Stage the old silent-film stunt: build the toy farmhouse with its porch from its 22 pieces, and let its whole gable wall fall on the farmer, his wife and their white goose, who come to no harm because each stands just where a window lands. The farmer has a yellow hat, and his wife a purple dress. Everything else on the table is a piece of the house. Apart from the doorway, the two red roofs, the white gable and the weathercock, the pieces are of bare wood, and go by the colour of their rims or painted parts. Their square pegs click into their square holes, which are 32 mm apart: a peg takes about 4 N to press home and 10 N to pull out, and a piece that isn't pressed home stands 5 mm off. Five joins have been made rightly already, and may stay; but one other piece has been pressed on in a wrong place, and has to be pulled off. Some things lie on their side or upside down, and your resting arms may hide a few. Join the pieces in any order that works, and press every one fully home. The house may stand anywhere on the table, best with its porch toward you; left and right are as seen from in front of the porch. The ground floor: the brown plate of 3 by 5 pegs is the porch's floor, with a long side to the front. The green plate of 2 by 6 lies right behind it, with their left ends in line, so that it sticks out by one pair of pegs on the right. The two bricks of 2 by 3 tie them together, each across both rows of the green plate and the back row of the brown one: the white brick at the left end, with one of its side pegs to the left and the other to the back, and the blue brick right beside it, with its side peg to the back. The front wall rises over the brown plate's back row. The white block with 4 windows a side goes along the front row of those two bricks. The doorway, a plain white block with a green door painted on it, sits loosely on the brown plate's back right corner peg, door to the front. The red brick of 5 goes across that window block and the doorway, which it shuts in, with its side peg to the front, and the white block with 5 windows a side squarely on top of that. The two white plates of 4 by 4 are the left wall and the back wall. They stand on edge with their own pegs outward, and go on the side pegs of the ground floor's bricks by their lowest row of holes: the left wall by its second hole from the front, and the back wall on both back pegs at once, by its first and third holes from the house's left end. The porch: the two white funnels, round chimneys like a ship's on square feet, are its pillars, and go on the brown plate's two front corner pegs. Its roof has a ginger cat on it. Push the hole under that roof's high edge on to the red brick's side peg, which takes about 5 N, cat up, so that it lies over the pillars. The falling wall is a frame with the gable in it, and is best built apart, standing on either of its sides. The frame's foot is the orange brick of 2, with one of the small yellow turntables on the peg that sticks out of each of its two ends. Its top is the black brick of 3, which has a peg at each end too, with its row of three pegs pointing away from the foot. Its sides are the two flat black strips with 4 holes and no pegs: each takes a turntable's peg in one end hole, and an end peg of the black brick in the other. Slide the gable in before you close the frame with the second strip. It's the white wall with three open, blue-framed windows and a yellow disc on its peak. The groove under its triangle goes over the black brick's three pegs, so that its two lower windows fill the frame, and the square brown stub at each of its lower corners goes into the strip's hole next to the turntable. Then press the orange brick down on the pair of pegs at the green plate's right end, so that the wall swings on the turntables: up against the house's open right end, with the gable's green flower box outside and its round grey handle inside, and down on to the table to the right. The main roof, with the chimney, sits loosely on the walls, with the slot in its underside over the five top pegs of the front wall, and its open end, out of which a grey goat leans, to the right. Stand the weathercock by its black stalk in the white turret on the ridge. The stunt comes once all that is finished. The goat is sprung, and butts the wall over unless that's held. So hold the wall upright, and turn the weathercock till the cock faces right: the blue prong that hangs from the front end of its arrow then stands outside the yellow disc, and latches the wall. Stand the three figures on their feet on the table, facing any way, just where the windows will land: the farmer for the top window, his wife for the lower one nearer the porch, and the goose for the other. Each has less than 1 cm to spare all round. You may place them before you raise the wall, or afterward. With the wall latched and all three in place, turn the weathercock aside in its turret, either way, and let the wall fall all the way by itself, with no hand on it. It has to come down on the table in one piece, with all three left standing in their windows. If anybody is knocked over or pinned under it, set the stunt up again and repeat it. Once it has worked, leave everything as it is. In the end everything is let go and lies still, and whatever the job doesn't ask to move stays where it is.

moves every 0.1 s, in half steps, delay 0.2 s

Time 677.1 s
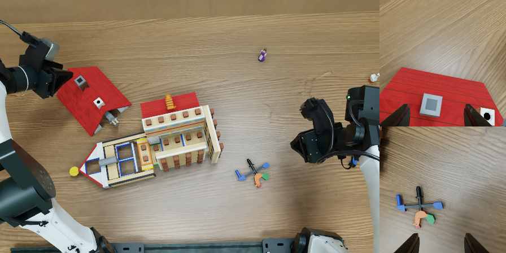C570 R562680305463590524588525541034 L421677352551568552579486441038

R403456540539418547500 L503464497461416516505
R405454540544422551500 L500456496469410517500
R405452540547426554500 L495452496476406520500
R407448541550432558500 L493472491484402522500
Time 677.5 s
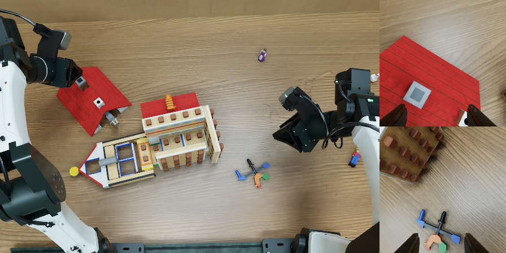C570 R551678311440579515560532573034 L425678352530584544594480474043

R409446542553436561500 L490490487491400522500
R415446542556444563500 L486504486502400522500
R419446544560448564500 L485516483506400522500
R429446540555458560500 L483520484513408521500
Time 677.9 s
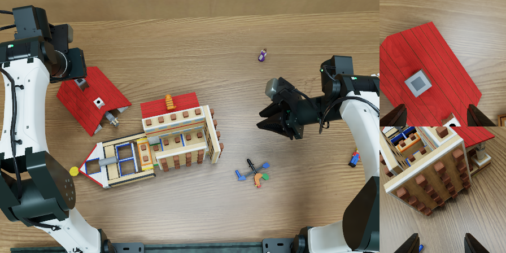C570 R541675317422562506529528591034 L426677353506591541599488512043

R439448537550466556500 L481518488518414520500
R453454528541476547500 L479528487515432517500
R462460523534484538500 L479542489509446515500
R475480509518490525500 L482536490504464510500
